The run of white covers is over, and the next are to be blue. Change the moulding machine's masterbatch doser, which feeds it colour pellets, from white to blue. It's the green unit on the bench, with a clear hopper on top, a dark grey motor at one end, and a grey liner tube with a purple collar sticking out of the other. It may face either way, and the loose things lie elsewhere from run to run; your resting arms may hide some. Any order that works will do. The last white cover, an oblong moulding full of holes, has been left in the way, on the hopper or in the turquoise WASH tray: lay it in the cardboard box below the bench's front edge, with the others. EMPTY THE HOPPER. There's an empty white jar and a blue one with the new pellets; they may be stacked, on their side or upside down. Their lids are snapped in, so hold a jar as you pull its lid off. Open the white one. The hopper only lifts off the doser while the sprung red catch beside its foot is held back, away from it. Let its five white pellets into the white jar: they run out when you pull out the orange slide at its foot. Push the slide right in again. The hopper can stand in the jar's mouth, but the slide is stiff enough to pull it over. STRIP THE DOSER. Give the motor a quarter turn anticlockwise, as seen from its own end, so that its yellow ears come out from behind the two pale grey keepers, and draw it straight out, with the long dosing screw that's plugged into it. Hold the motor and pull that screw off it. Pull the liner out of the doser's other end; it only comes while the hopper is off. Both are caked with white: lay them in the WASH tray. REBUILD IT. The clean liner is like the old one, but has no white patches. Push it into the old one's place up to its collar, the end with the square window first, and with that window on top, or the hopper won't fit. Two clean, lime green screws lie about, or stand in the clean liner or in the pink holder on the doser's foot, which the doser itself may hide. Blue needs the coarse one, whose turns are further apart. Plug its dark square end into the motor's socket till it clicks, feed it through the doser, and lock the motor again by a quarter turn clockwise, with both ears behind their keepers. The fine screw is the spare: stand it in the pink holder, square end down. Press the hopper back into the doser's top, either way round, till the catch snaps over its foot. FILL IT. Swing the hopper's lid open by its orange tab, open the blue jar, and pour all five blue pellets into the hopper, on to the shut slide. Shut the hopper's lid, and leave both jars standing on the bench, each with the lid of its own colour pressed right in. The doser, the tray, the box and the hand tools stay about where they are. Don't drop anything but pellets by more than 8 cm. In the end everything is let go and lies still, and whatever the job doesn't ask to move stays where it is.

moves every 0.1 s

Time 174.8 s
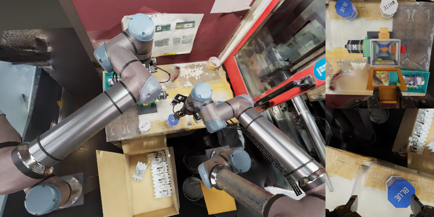C570 R551711316500600501409500458088 L489663358496598521402500482029

R501497501 L504497475517500503490
R500498501 L505499469520500504490
L506501466522500505490
L506505465524500505490
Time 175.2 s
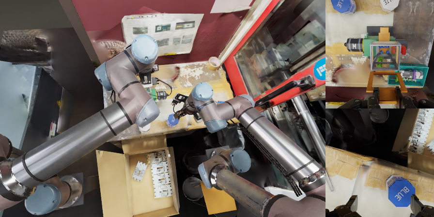C570 R551710317500600501409500458088 L490662352493593537402500482029

L506508465524500505490
L506512466525500505490
L506516467525500504490
L506520469525500504490
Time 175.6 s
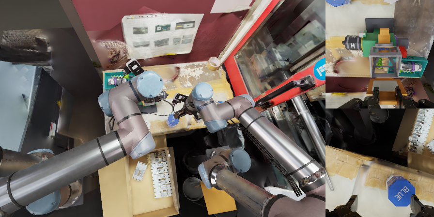C570 R551710317500600501409500458088 L492665344490584553402500482029

L505523471525500504490
L505526475525500505490
L504528477525500505490
L503531481525500505490
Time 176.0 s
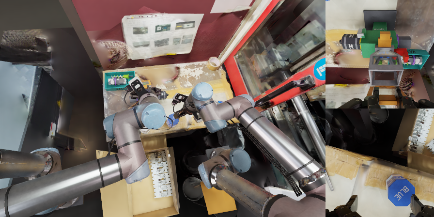C570 R551710317500600502409500458088 L493670338487571569402500482029

L503532484525500505490
L502534488525500505490
L502536491525500505490
L501534496522500505490
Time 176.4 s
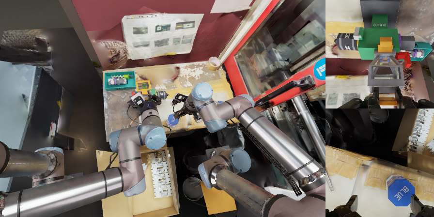C570 R551710317500600502409500458088 L494679334484552584402500481029

L501531500519500504490
L500523501513500503490
L500515502508500502490
L500509501504500501490
